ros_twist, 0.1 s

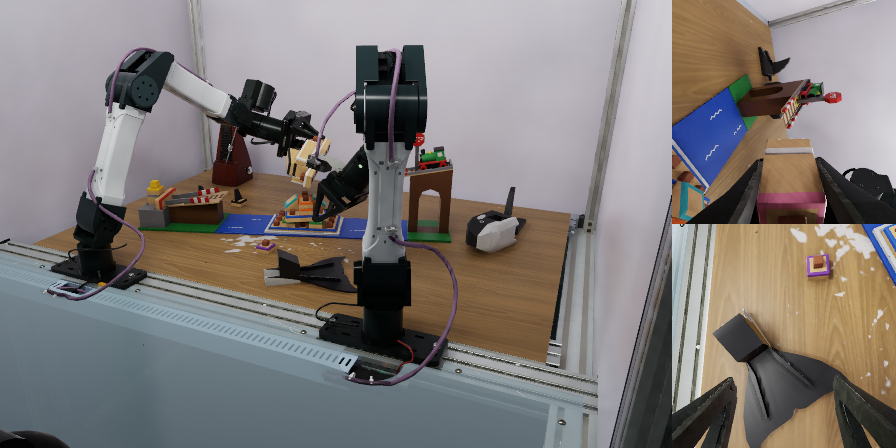R 194 -113 125, -13 60 -79, 99 1 -16, 61. L 458 31 192, 23 -94 -25, -13 -28 95, 31. Camera -722 -550 503, 85 38 -37, 41 -91 0

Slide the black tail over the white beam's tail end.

right_twist: {linear: {x: -0.051, y: 0.005, z: -0.086}, angular: {x: 0.29, y: -0.26, z: 1.13}}
right_gripper: {position: 0.062}
left_twist: {linear: {x: -0.005, y: 0.001, z: 0.005}, angular: {x: 0.00, y: 0.00, z: 0.00}}
left_gripper: {position: 0.018}
